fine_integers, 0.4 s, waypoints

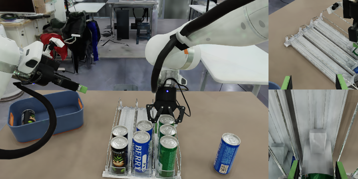R 404 -95 67, -49 4 -87, -7 -100 0, 52. L 456 202 216, 39 -71 -59, -78 -59 19, 64. Camera -153 20 558, 87 -1 -49, 0 -100 1
40433,-9485,6709,-30162,1073,7870,5231,45569,20160,21558,21938,-9614,9654,6372

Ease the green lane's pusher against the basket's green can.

40579,-9541,7045,-30147,1076,7934,6254,46915,24326,20739,24824,-7631,7710,6393
